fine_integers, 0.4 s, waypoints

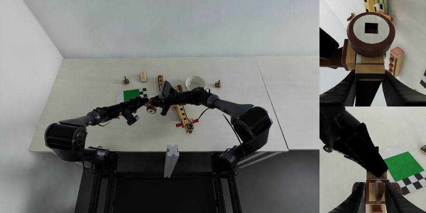R 262 51 202, 17 84 -52, 98 -22 -3, 24. L 274 106 175, 54 -74 -40, 6 51 -86, 31. Camera -170 16 934, 48 1 -88, 2 -100 0
26180,5063,20177,-17987,-14211,-9860,2355,27443,10607,17459,-3032,22498,-13017,3082

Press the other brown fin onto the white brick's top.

26188,4700,20700,-17980,-14148,-9924,2376,27229,10295,17759,-2900,22445,-13239,0
